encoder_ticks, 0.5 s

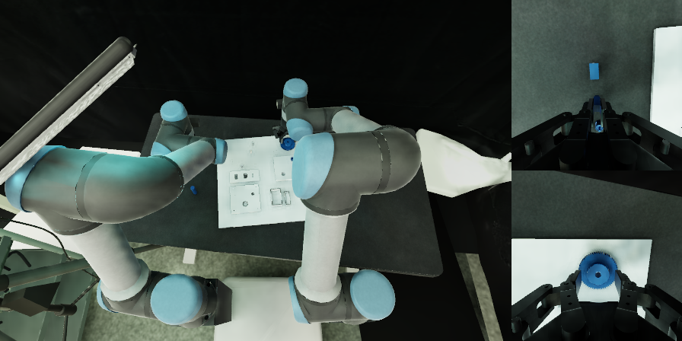R joints -178 -61 102 -131 -90 -2, 596 -96 47, -1 0 -100, 7 -100 0, 46. L joints -190 -70 118 -138 -90 -9, 523 291 43, -1 0 -100, -2 -100 0, 9. Camera -37 35 1001, 46 1 -89, -2 -100 -2
22,1355,3206,563,1022,2026,46,-116,1251,3390,482,1024,1943,9

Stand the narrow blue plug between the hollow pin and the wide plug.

22,1364,3209,550,1023,2026,42,-116,1263,3394,465,1024,1943,3
